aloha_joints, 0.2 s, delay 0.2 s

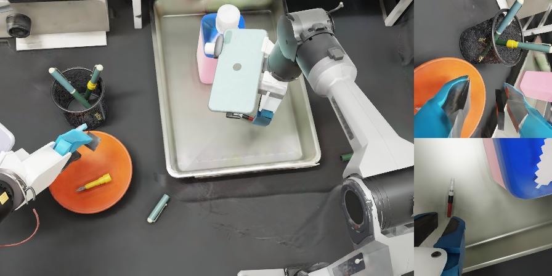R joints 9 98 -76 0 68 74, 336 -249 51, 11 -2 -99, 92 -38 10, 21. L joints -19 58 -37 2 29 61, 301 97 102, 62 -35 -71, 45 -57 68, 20. Camera 4 3 866, 34 -15 -93, -18 -98 9
[-0.338, 1.015, -0.651, 0.042, 0.503, 1.073, 0.17, 0.153, 1.706, -1.319, 0.004, 1.194, 1.296, 0.18]

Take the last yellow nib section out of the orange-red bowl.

[-0.331, 1.075, -0.761, 0.019, 0.728, 0.764, 0.16, 0.153, 1.706, -1.319, 0.004, 1.194, 1.296, 0.18]
